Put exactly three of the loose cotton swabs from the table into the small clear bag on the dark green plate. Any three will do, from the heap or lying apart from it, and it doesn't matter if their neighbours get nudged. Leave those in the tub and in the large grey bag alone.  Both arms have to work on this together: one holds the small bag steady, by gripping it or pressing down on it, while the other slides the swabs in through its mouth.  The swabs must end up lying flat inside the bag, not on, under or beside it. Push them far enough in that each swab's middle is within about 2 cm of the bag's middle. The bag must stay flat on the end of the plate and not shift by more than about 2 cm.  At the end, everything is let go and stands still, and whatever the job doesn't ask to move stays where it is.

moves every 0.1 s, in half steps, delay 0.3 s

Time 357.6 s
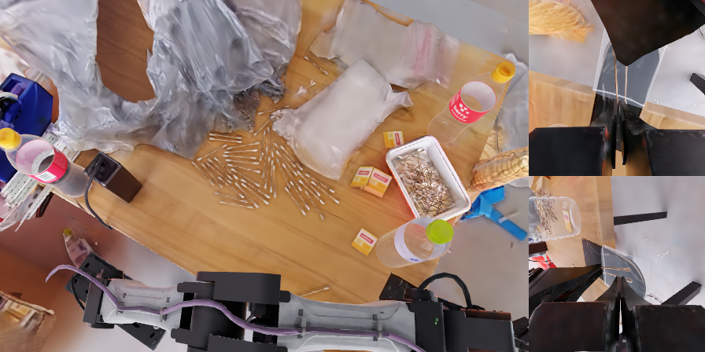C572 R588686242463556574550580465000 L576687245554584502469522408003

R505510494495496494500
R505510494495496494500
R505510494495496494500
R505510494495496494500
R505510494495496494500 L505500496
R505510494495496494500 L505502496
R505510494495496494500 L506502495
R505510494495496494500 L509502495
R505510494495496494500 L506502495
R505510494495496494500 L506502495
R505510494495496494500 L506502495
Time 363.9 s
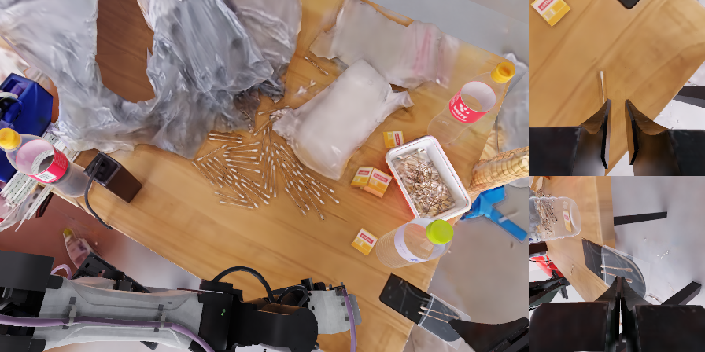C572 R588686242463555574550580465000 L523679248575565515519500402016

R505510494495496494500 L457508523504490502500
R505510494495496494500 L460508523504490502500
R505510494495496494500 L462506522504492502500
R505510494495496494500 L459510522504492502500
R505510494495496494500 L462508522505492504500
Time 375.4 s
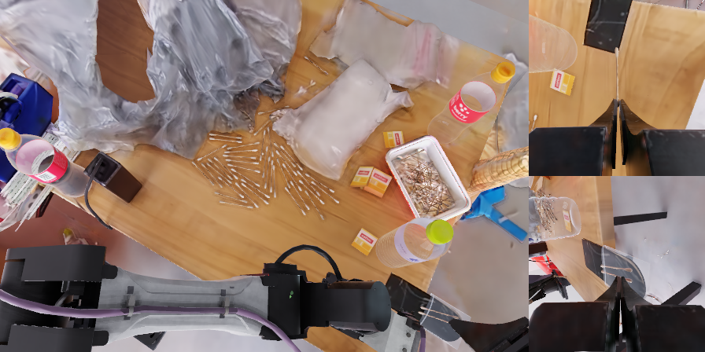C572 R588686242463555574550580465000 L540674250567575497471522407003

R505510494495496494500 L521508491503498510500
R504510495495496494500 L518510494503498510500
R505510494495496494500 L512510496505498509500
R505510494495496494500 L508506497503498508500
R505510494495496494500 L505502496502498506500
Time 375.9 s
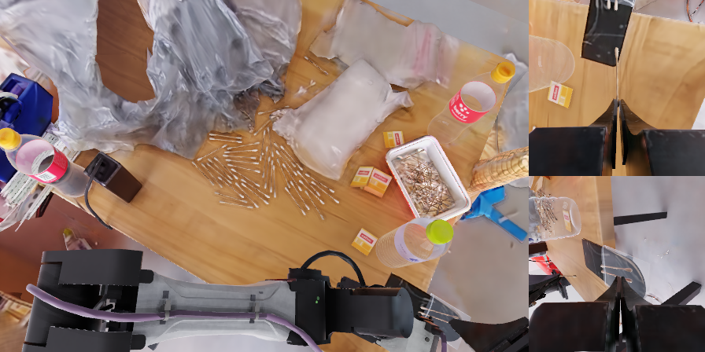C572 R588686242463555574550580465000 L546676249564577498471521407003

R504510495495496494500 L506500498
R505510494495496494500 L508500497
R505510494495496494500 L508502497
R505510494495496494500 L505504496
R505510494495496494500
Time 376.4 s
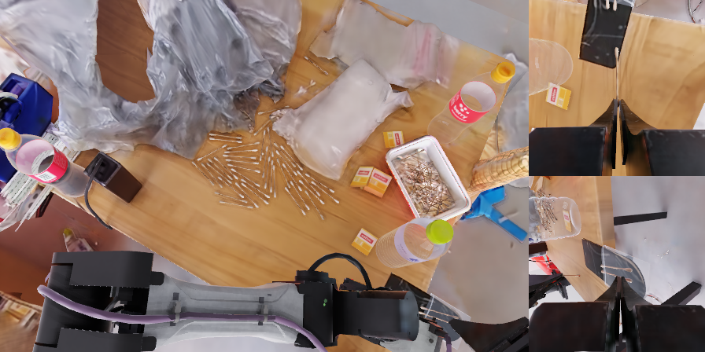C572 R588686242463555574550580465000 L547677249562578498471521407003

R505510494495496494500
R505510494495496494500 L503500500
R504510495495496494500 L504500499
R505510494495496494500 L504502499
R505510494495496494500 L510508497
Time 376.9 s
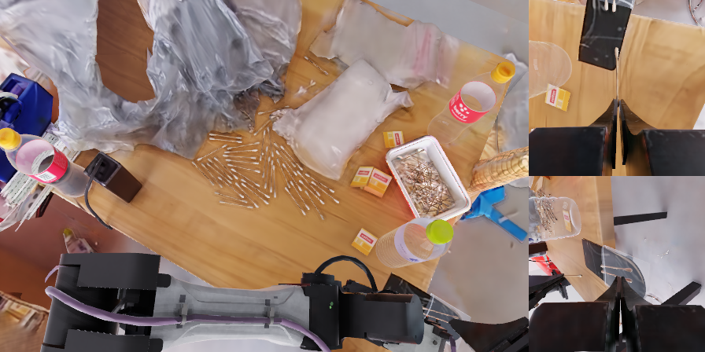C572 R588686242463555574550580465000 L547678248561579499471521407003

R505510494495496494500 L519512495
R504510495495496494500 L527516492501500502500
R505510494495496494500 L529516492
R505510494495496494500 L529516492
R505510494495496494500 L527516492
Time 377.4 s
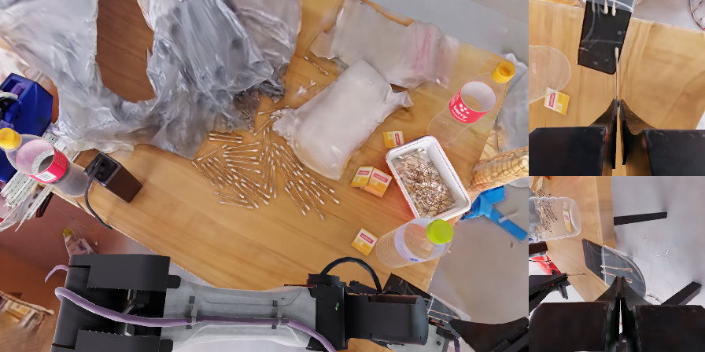C572 R588686242463555574550580465000 L549679248560580499470521407003

R505510494495496494500 L527516492
R505510494495496494500 L529516492500498500500
R505510494495496494500 L529516492
R504510495495496494500 L528518494
R504510495495496494500 L525520493
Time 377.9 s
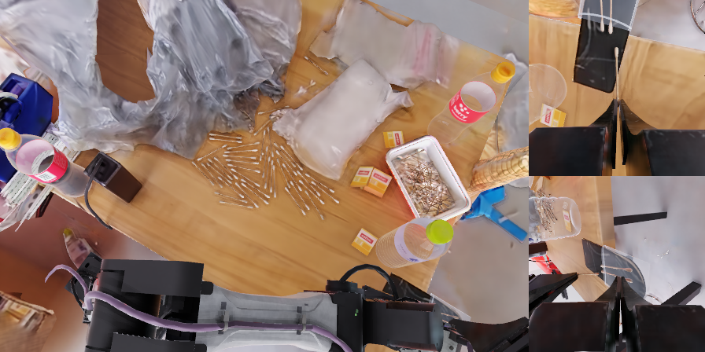C572 R588686242463555574550580465000 L555683246559580500470522407003

R505510494495496494500 L527520492501500502500
R505510494495496494500 L527518492
R505510494495496494500 L525516490
R505510494495496494500 L524512492
R505510494495496494500 L524510492
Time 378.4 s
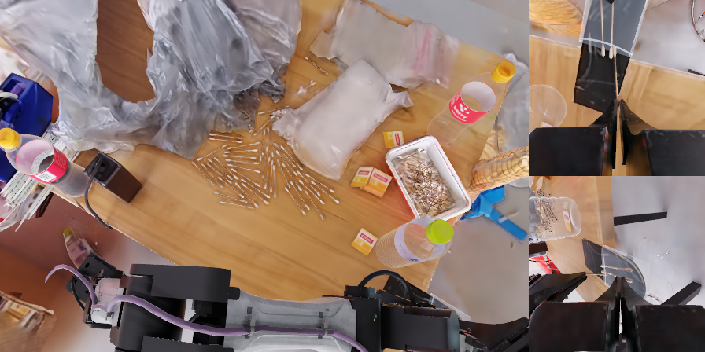C572 R588686242463555574550580465000 L562685244560580500471522407003

R505510494495496494500 L524508492
R505510494495496494500 L524508492
R505510494495496494500 L514508495
R504510495495496494500 L512506496
R504510495495496494500 L512506496
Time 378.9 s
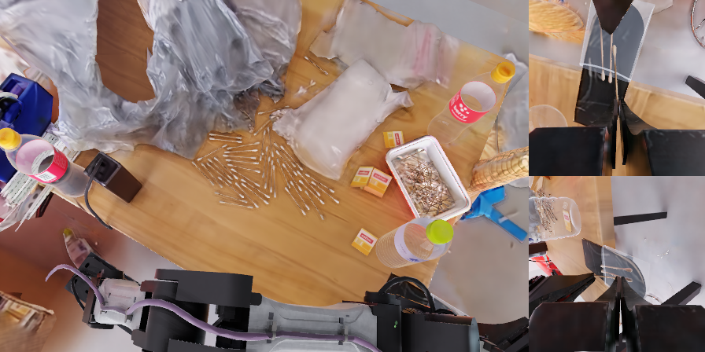C572 R588686242463555574550580465000 L568686243560580500471522407003

R505510494495496494500 L516506495
R505510494495496494500 L514504495
R505510494495496494500 L511504494
R505510494495496494500 L514502495
R505510494495496494500 L518502494
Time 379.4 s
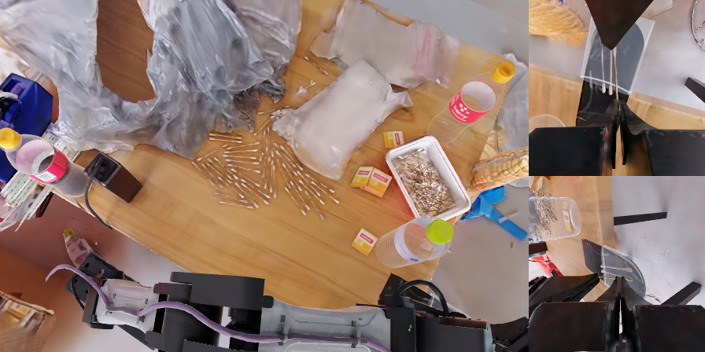C572 R588686242463555574550580465000 L571686242559580501471522407003

R505510494495496494500 L519502493
R505510494495496494500 L511502494
R505510494495496494500 L505502496
R505510494495496494500
R504510495495496494500
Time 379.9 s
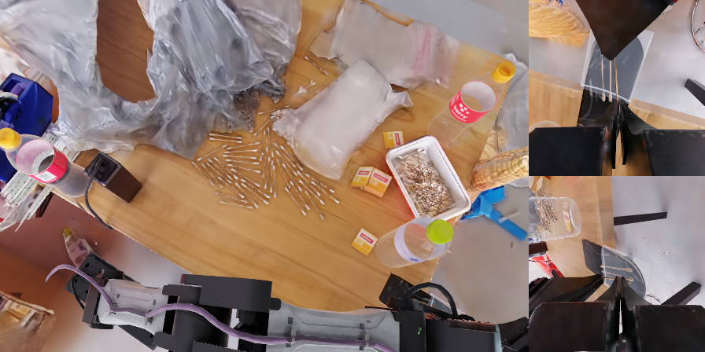C572 R588686242463555574550580465000 L574686241559581501471522407003

R504510495495496494500
R505510494495496494500
R505510494495496494500
R505510494495496494500
R505510494495496494500
R505510494495496494500
R505510494495496494500
R505510494495496494500
R505510494495496494500
R504510495495496494500
R504510495495496494500 L502500499500500500514
R505510494495496494500 L502500499500500500507
R505510494495496494500
R505510494495496494500 L499504496
R505510494495496494500
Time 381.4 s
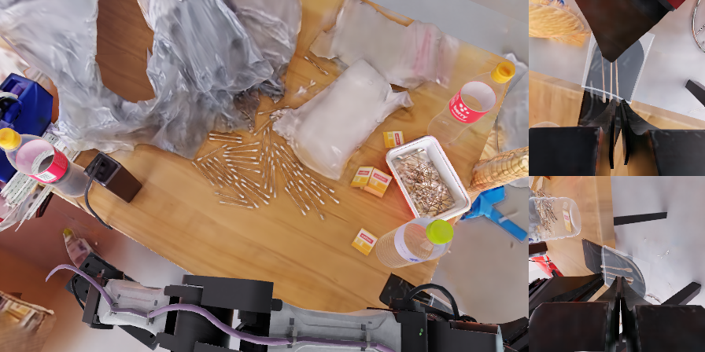C572 R588686242463555575550580465000 L574686241559581502472523407009

R505510494495496494500
R505510494495496494500
R504510495495496494500 L499492498
R505510494495496494500 L499484498498502497500
R499494498495496494500 L499474498
R492478503495496494500 L499466498498502494500
R488458507495496494500 L497456500497500492500
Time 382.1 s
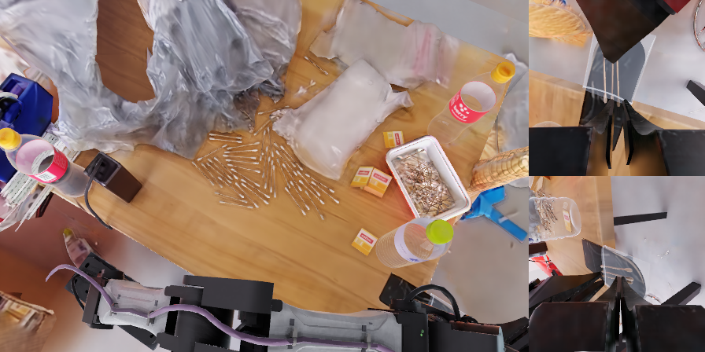C572 R588686242463555575550580465000 L575686241559581502472524407010

R486440511495496494500 L497446500497502490500
R492414506496498495514 L485422504496500485505
R496392498498502501513 L472400509497500482505
R499396493498502507531 L459388516498500481523
R498408491497502510520 L462386519500498480520
R492424486496502511513 L464402523499498483512
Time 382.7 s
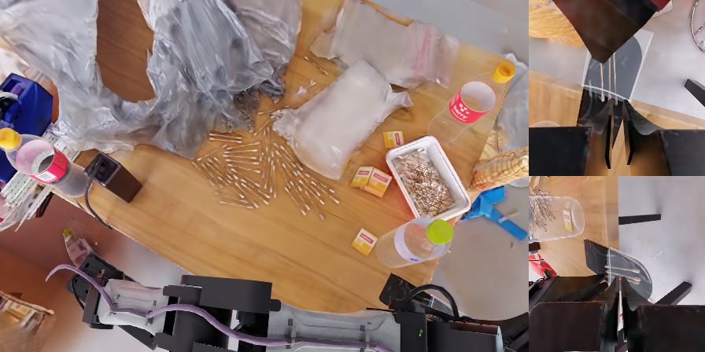C572 R588682243465559573556576466008 L573686241559581501471522407012

R488434484496502511500 L466426521500498487500
R487440487497502510500 L470444520501498492500
R490442490499500506512 L473450521501498492512
R490444490499500506512 L476448524503498490512
R493446491501500504507 L474446525503498490507
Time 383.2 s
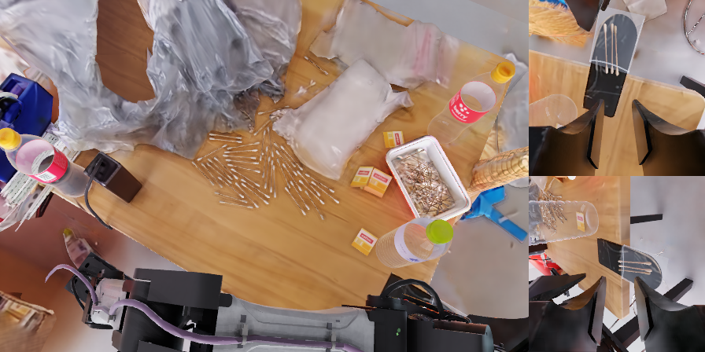C572 R590674242465559573555576465034 L566674241562578499471522407033

R493446491 L477442526503496490500
R491448492 L477444526503498490500
R491448492 L477448526503498490500
R489450493 L475454527504498492500
R489452493 L481456525504498492500
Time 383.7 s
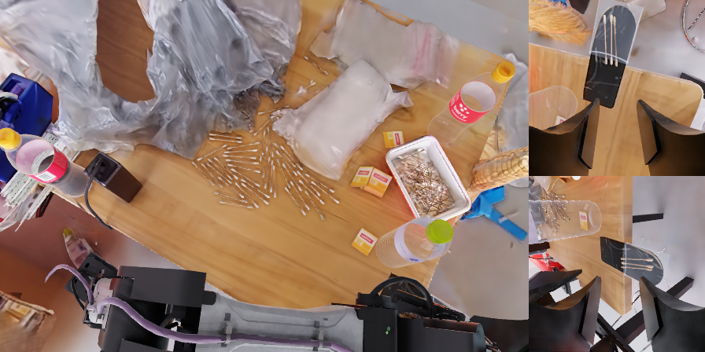C572 R591671242465559573555576465045 L563672241562578498471522407044

R488456494 L484458522504498492500
R488458494 L487460523504498492500
R488458494 L487462523504498492500
R488458494 L487460523504498492500
R488462494 L487460523504498492500
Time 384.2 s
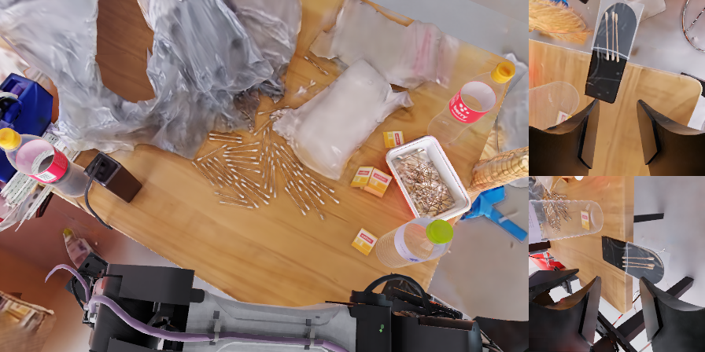C572 R592670241464559573555576465045 L561670242563578498471522407044

R485468497 L492460519504498492500
R485478497 L497470512502498493500
R489488499 L498486507
R494496499 L497502502
L498508501
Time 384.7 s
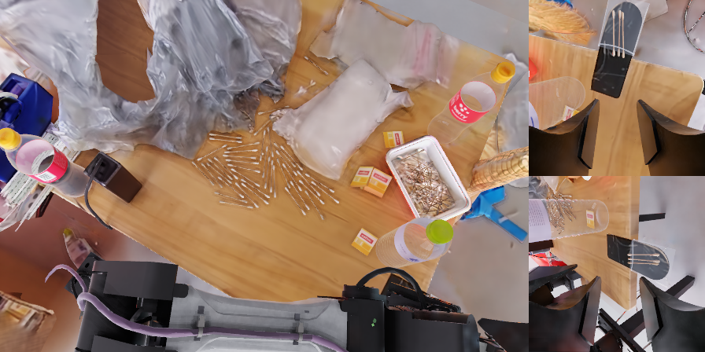C572 R591666241464559573555576465045 L560666244565576499472523407044

L501506502
hold
hold
hold
hold
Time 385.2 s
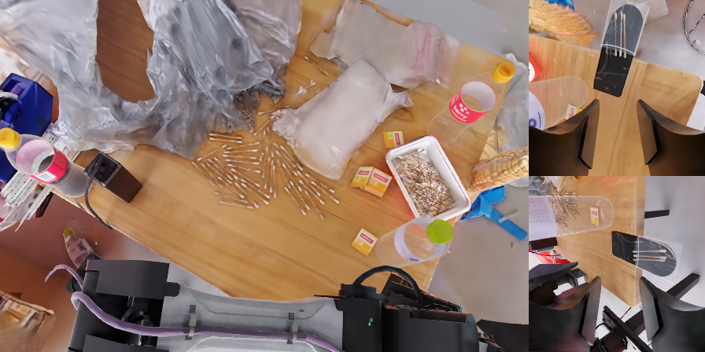C572 R590665240463558572553577465045 L560665244565576499472523407044

hold
hold
hold
hold
hold
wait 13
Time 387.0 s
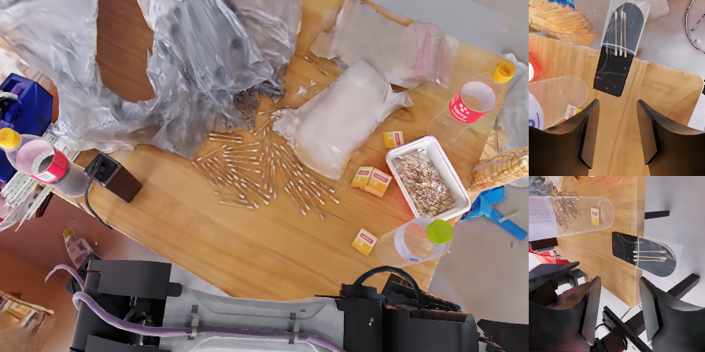C572 R590665240463558573553577465045 L559666244565576500472523407044

done
